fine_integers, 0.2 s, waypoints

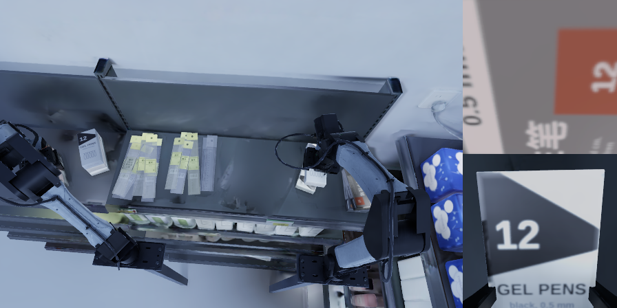R 310 -258 87, 22 -3 -97, -9 -100 1, 58. L 247 643 18, 0 -3 -100, 55 -83 2, 66. Camera -114 1 930, 47 2 -88, 7 -100 1
31028,-25833,8679,30947,-1445,3535,5758,24689,64324,1785,29822,8991,-83,6556

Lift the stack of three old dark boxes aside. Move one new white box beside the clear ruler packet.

31267,-25783,10036,30963,-1458,3828,3970,25486,65330,5008,30233,9103,886,4018
